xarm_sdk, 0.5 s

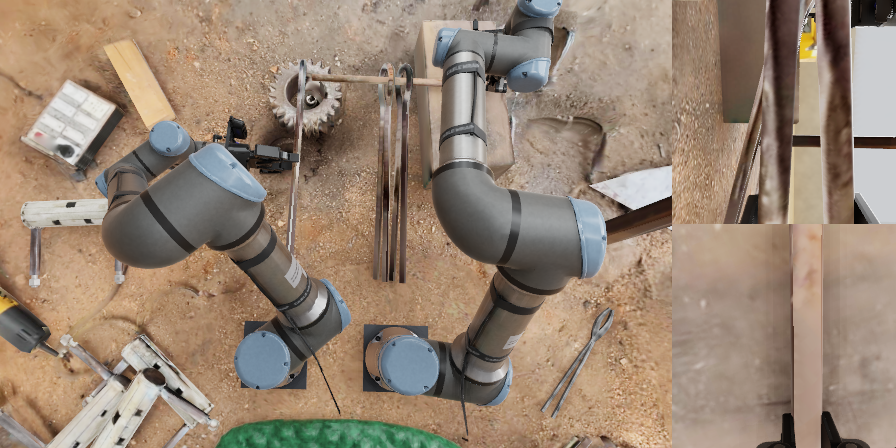R 683 -370 159, -1 0 -100, 100 -3 -1, 18. L 465 111 148, -1 -100 -6, 1 -6 100, 55. Camera 77 -3 1245, 21 1 -98, 3 -100 0
right.set_servo_cartesian([683.0, -370.1, 159.3, -179.6, 0.0, 88.6])
right.set_gripper_position(179)
left.set_servo_cartesian([465.2, 110.7, 147.5, 93.7, 0.6, -0.7])
left.set_gripper_position(532)

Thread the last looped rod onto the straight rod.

right.set_gripper_position(0)
left.set_servo_cartesian([463.0, 54.5, 148.7, 96.3, 0.1, -0.4])
left.set_gripper_position(147)
